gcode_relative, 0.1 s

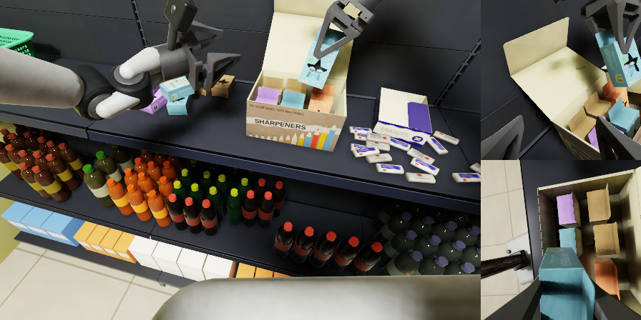R 530 -103 200, -1 49 -87, 90 -37 -22, 28. L 534 79 206, 53 -85 1, -79 -50 -37, 63. Base. Camera 67 58 387, 69 -1 -73, -1 -100 0

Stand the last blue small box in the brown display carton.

T1 G91 G1 X-5.1 Y-3.0 Z-4.7 A-1.8 B-1.3 C1.3 S25.4
T2 G91 G1 X0.8 Y2.8 Z-2.4 A0.3 B0.2 C-0.4 S63.5
